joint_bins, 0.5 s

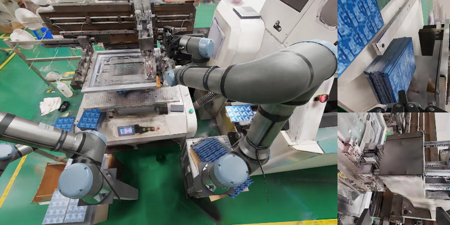R joints -64 -106 -108 18 105 -92, 675 -50 585, 72 64 -28, 24 15 96, 88. L joints -3 -128 -118 -71 41 55, 351 648 159, 74 -51 -44, 37 -25 90, 0. Camera -92 -32 998, 55 -6 -83, -7 -100 2

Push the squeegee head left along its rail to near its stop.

127 128 128 128 129 127 255 128 128 128 128 128 128 0
